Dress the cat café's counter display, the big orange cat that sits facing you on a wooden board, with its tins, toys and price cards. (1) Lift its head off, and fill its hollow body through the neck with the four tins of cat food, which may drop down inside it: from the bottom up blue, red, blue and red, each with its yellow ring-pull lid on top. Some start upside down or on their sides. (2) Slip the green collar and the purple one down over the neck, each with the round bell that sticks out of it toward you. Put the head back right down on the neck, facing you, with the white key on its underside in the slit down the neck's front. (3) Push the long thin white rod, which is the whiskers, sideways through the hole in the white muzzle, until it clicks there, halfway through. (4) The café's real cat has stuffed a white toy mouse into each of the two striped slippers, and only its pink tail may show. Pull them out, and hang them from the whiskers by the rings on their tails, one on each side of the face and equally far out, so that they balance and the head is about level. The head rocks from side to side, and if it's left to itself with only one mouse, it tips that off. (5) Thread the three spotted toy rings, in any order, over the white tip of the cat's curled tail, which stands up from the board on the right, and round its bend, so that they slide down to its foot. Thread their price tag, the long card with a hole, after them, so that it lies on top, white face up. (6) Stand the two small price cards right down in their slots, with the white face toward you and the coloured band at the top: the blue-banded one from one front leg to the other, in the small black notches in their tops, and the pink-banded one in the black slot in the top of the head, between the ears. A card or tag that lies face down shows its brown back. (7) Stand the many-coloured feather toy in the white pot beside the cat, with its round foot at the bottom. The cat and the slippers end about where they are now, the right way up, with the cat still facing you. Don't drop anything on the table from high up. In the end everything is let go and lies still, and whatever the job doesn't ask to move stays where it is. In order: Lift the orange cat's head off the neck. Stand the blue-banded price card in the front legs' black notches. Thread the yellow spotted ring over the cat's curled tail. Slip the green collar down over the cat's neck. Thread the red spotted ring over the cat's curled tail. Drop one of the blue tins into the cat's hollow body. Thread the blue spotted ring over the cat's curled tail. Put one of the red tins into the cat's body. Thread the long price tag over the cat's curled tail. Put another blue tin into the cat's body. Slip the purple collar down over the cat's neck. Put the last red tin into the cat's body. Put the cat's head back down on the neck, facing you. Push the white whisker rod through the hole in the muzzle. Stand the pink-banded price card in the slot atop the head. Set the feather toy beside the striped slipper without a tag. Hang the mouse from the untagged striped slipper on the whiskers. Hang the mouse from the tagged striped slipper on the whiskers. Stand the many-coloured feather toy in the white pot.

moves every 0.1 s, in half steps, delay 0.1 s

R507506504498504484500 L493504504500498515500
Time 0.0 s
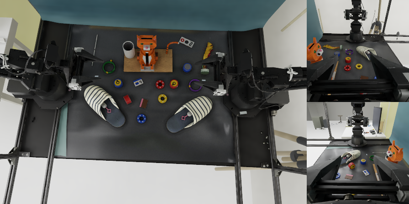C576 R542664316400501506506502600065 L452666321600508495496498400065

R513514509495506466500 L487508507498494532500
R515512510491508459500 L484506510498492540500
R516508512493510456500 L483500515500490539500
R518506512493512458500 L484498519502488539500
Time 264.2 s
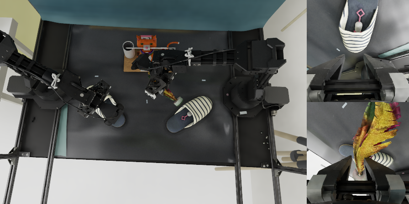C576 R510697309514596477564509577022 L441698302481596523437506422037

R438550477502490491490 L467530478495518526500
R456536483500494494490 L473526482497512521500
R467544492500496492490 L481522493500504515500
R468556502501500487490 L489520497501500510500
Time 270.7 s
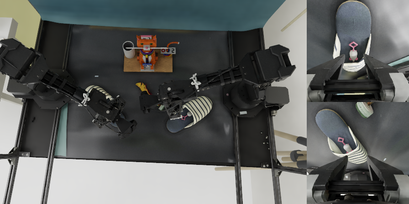C576 R528702296529595507482498598038 L451716292472593522431497427037

R520518459503456497500
R518524458503454497500
R515530457505454495500
R512534460504458493500
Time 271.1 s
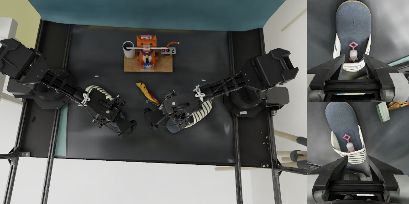C576 R531705288527595517453498588038 L451716292472593522431497427037

R511532472504472493500
R509534485505486495500
R509536494503494495500
R510536497503496495500
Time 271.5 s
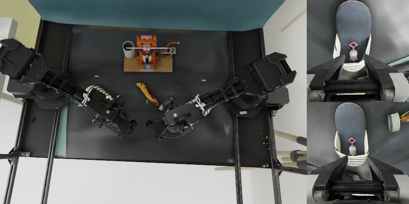C576 R531708286526595520446497584038 L451716292472593522431497427037

R512534497503496495500
R511532495
R511530495
R511530495
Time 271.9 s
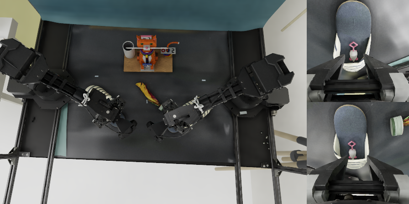C576 R532712286526594520445498584038 L451716292472593522431497427037

R511530495
R511524495
R510520497
R510514497
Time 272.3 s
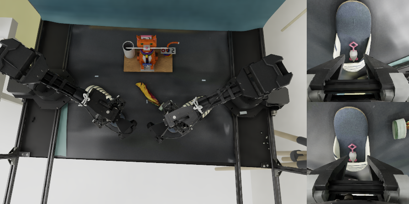C576 R532714285526594520445498583038 L451716292472593522431497427037

R510514497
R512514497
R510512497
R508510498
R504508499
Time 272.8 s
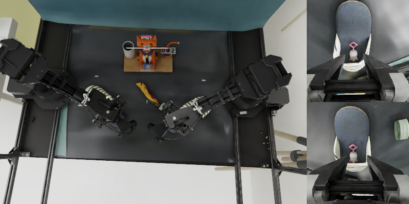C576 R533715285528594521444498583038 L451716292472593523431497427037

R502504499
hold
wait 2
R510518497500504500500 L499514502500502500500
R520532497500506500500 L501526504
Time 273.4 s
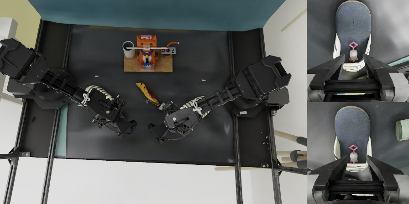C576 R534717285528594521445497584038 L451718292472593523431497428037

R522538496498506501500 L500532506500504500500
R517530495 L500526506
R512526499 L496524507
R509522502 L496522507
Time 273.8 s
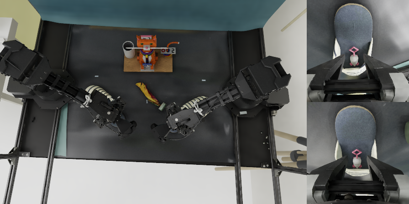C576 R537722285528594520447498585038 L450722293473593523430497429037

R507518502 L496520507
R505518503 L496518507
R505518503 L496518507
R505518503 L498518507
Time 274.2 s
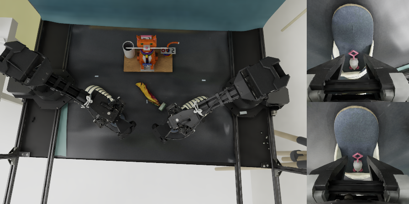C576 R538725285528594520447498585038 L449725294473593523429497429037

R505514503 L496516507
R505510503 L498510507
R501504504 L500506506
L500504506
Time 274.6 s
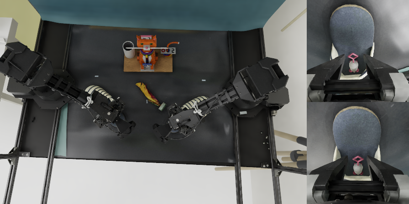C576 R538727285528594520447498585038 L449726294473593523429497430037

L500502506
L500502506
L502500506
L501500504
L501502504
hold
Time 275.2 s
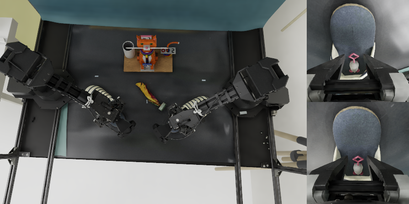C576 R538727285528594520447498585038 L449727294473593523429497429037

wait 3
R500498500
R499494502499502502500
R499494502499502502471
R501494502501500502471
R498494501501500502484
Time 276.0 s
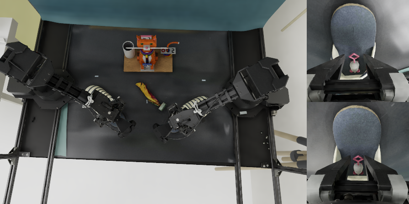C576 R538727285528594519447498585020 L449727294473593523430497429037

R499494502501500502490
R498494501501500502490
R498494501501500502490
R475492482
R453490463
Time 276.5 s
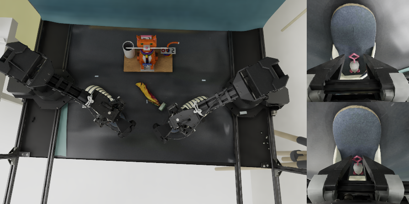C576 R536726285528594520448498585020 L449727294473593523430497429037

R445492455
R440484454494498502490
R434474453490498501490
R448478466492498500490
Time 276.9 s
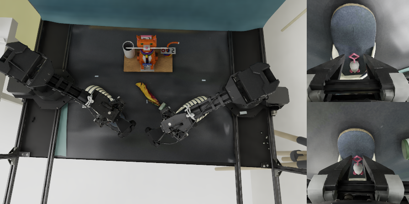C576 R527723279527595518448499585020 L449727294473593523430497429037

R466470482478496504490
R477458492464496505490
R479444506455500510490
R480436518452502513490
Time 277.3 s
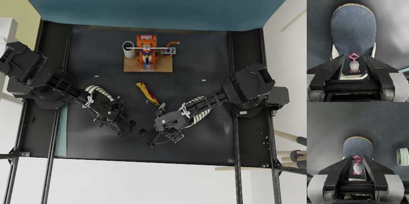C576 R523717278526597499446516583020 L449727294473593523430497429037

R487440528453504517490 L500500500
R490442534453506517490 L500502500
R494446541454510521490 L498502501500500500472
R496448547456512522490 L499502502500500500472
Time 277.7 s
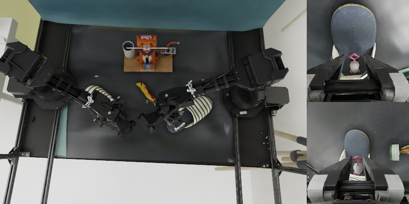C576 R523710285518595475446531578020 L449727294473594523430497429025

R497456544462512522490 L518494481500502500485
R498464540466514521490 L539488459499502498489
R498472532472512520490 L550484445499504496489
R498472538473514522490 L551470441498502492489
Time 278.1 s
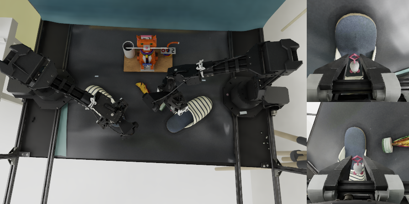C576 R524704295502589454447541575020 L455726289474594523429498429021

R500470546472516526490 L552458445495498489490
R497476536479514522490 L539464459496498491490
R498478538479516524490 L516454492493494481490
R500476539479518528490 L498442517490490470490
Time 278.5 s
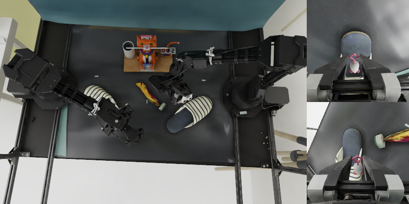C576 R525702301489582444447543573020 L460721285478595521431500428021

R499480533483516521490 L494446518491494473490
R497480542486520524490 L494446533488492470490
R499480544487520528490 L488444542487490466490
R499482535490518523490 L493452537490490472490
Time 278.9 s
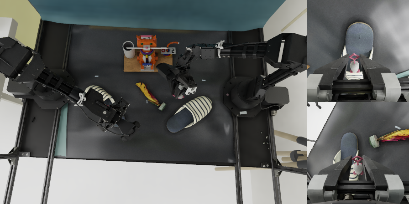C576 R526699309471574439448541575020 L458712290495599514435507424021

R499484544490522523490 L492452541490490470490
R500484546491522529490 L488450549489490466490
R498486540492518525490 L494458539490492472490
R496484547494522524490 L493460545490492472490
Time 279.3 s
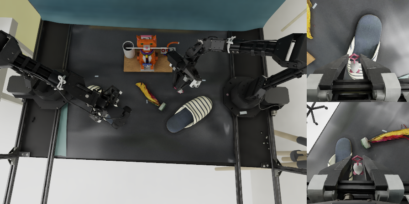C576 R527697317451565442452535580020 L456703298513599507442514420021

R498484548497524528490 L491458552489490468490
R498488540498520523490 L495464543490492472490
R500486546500522525490 L497466550490492472490
R499488550503526526490 L495466557489492468490
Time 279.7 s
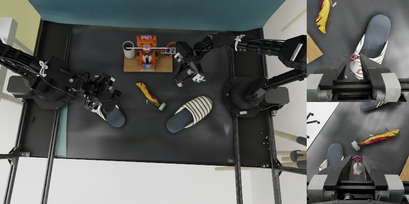C576 R528695325435557450457527586020 L454696307530595503449519416021

R497488544501522520490 L498472548491492473490
R500490548504524522490 L499474552490490472490
R502490553507526525490 L498476556487492468490
R500492546505522519490 L503478549489492474490
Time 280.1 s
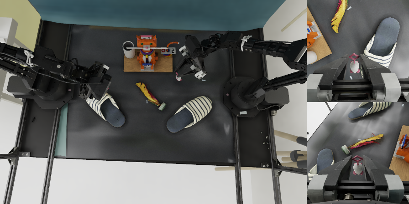C576 R529694331423550461465518592020 L453692316545589499455522413021

R499492552507524519490 L504480555488488472490
R499488558512526522490 L506480561487490468490
R501492549508522516490 L506486552489490474490
R500492556508524516490 L510488560487486473490
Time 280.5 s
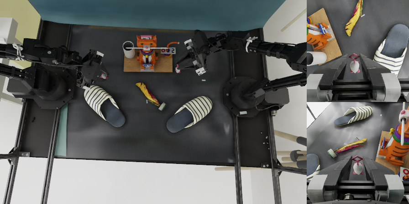C576 R530693340413543475476508597020 L453688327560580498465524410021

R500492564515526519490 L512490561485488467490
R500494554510522516490 L511490557487486473490
R495494559514522513490 L514494562484484471490
R489494569518524514490 L517498564483488467490
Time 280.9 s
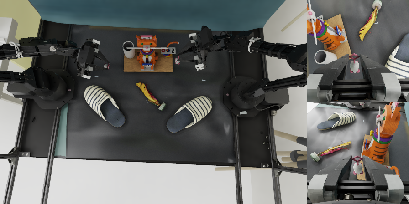C576 R530692348407536490488495599020 L454687336573568495471525408021

R490496556513520511490 L515498558483484476490
R476502533503512505490 L517502564481482474490
R460504513499506502490 L524508560481488468490
R458502507 L517510556481488474490
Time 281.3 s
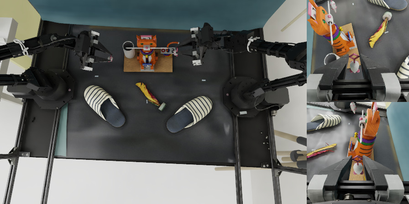C576 R528692356406533502498488599020 L456687347584554496480525405021

R471496499 L516508554481486476490
R483496505 L520510542484490477490
R488496503 L518512543484490477490
R488498503 L514510538485492481490
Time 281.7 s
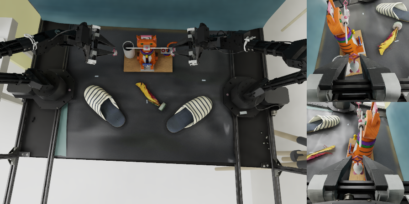C576 R525692355406533502498488599020 L459689356591541498489519402021

R488498503 L511506526488494487490
R488498503 L514504513494496493490
R492498500 L519500503497498497490
R496498499 L523500500
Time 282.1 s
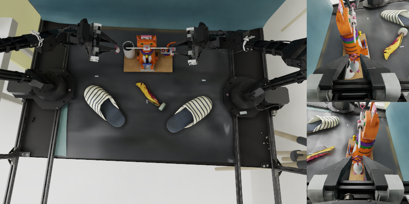C576 R524692356405533502498488599020 L460690359593538500493517402021

L526498497
L527494499
L525494502
L521494501
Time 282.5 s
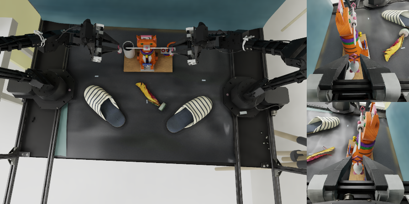C576 R524691356405532502498488599020 L463691359592538500493517402021

L517494502
L513494501
L510494499
L510492499
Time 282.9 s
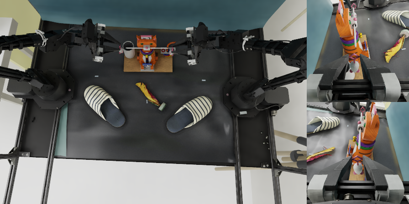C576 R524691356405532502498488599020 L464691359592538500493517402021

L510492499
L508496498
L504498499
hold
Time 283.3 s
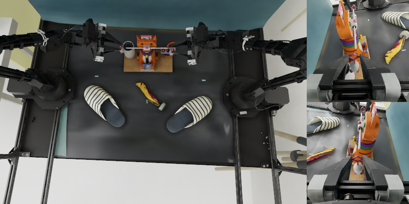C576 R524691356405532502498488599020 L465690359593537499493516402021

L502496499
hold
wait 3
R496498501490502501490 L504504499489496499490
R492496502480506501490 L510508497479492499490
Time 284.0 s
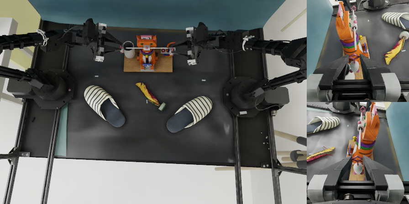C576 R524691356405532501499492600020 L466690359593537499494513401021

R488492503475508500490 L512512497475492500490
R486492502475508500490 L513512494475492500490
R490496501485504500490 L508508498484492500490
R488500503494502500490 L510504499492496500490
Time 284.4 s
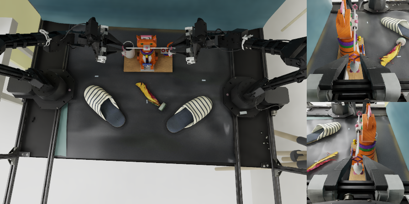C576 R522690356405532501502504600020 L467691358593536499498501400021

R486504502 L513502501
R486502502 L513500501
R492500500 L506500500
hold
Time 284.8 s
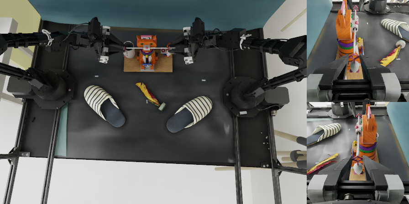C576 R520690356405532501502504600020 L469692358593537499498500400021

hold
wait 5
R494500502 L506500500
R488500501 L513500501
R483500498 L516500498
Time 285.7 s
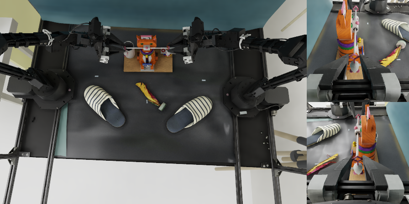C576 R519690356405532501503505600020 L470692358593537499499500400021

R483500498 L516498498
R481502499 L520498499
R482504501 L519498501
R484502500 L518498499
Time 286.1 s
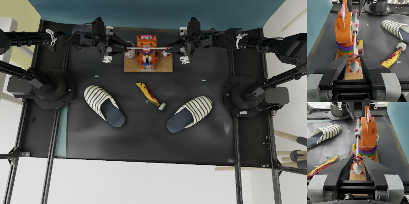C576 R516690356405532501503506600020 L473692358593537499499499400021

R484502500 L516500500
R484502500 L516498500
R484502500 L516498500
R487502499 L515498500
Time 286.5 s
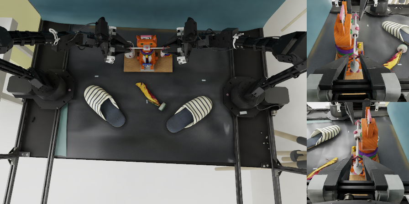C576 R513691356405532501503506600020 L476692358593537499499499400021

R494500500 L508498500
hold
hold
hold
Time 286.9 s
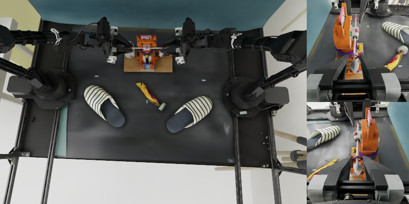C576 R512691356405532501503506600020 L477692358593537499499499400021

R502502499502500499519 L500498500502502499518
R500498500502500499519 L499500498500500500518
R500500500500500500513 L500500500500500500512
hold
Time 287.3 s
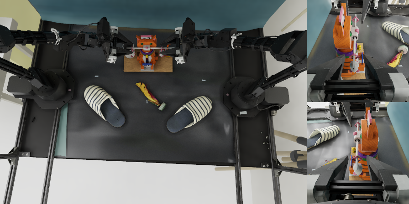C576 R512691356405532502503505600037 L477692358593537499499499400037

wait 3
R527496501 L471496501
R556490502500502500500 L443492505500498500500
R577490500501504496500 L423492491501500504500
R582490499499504490500 L418496478502506508500
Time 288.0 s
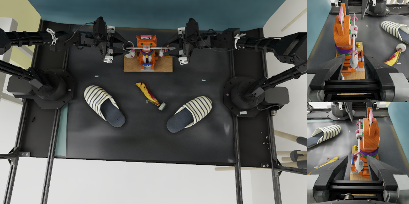C576 R520689356406533501503504600037 L469690357593537498497501400037

R570494492499502490500 L428502470502510508500
R560500478499500482500 L450510451503516512500
R553504465499500473500 L470516433502520516500
R544502463501500471500 L481520427505522517500
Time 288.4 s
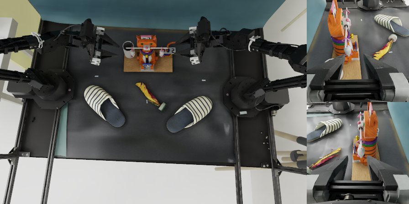C576 R530687352410543501504506600037 L461689348590543490487503401037

R544504462502500468500 L496526422505526519506
R544504457501500467500 L508534421505526519506
R540502463504500470500 L515532430505522517500
R538500465505498472500 L525532438505522517508
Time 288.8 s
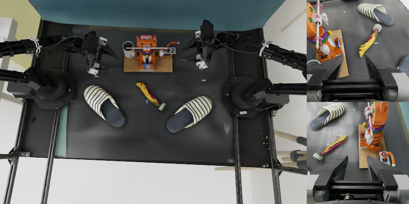C576 R537686344419559501505506600037 L463694335582553478471505404044

R538496463504498470500 L534532441507522517507
R536494466505500472500 L536532447507520517500
R536492464507498471500 L542534447507522517508
R538492463504498470500 L549540452507522517508
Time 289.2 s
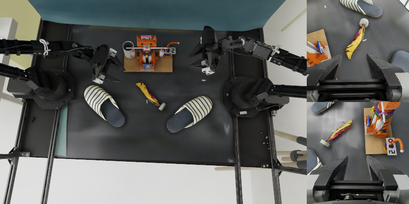C576 R544685336432573500506505600037 L469700325572562469457504410054

R534492464505500472500 L547538459507520517500
R534492464505500472500 L551542466507522517500
R533492462505498472500 L557546474508524516500
R530492465504498474500 L554546484506520515500
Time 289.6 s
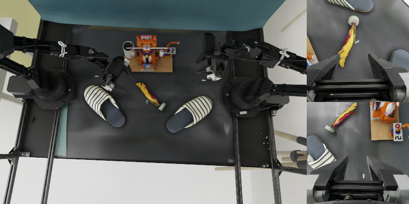C576 R550683328446584501506503600037 L479707319560570462444503417057

R530492465504500474500 L549546499506522515500
R529492468504502474500 L545542513506520515500
R525492469502500477500 L539540521506518513500
R517492479504498482500 L531530525504512509500
